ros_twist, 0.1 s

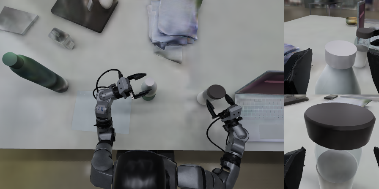R 286 -317 136, 91 39 -16, 39 -92 -1, 79. L 325 -1 234, 34 -94 3, -94 -34 1, 61. Camera 146 7 850, 21 1 -98, 2 -100 -1

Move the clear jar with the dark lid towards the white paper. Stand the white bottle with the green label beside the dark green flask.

right_twist: {linear: {x: 0.046, y: 0.018, z: -0.003}, angular: {x: 0.00, y: 0.00, z: 0.00}}
right_gripper: {position: 0.080}
left_twist: {linear: {x: 0.002, y: -0.014, z: 0.000}, angular: {x: -0.02, y: 0.02, z: 0.02}}
left_gripper: {position: 0.052}
